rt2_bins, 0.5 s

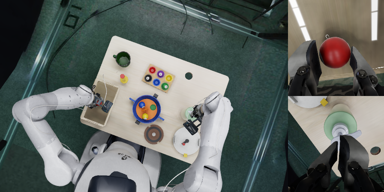R 426 -259 289, -23 13 -97, 50 87 -1, 0. L 314 280 24, -3 -21 -98, -98 17 -1, 40. Camera 334 -13 1535, 8 3 -100, 34 -94 0

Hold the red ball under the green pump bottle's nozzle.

0 128 128 128 128 128 128 255 128 128 154 128 128 128 255
